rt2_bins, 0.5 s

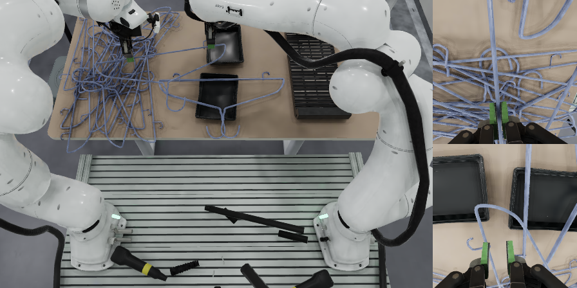R 537 29 166, 1 -1 -100, -100 -1 -1, 20. L 508 305 125, -11 6 -99, -98 -19 10, 4. Camera -192 7 945, 42 0 -91, 0 -100 0

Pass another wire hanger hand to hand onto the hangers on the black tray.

0 128 128 128 128 128 128 192 140 110 128 128 129 109 255
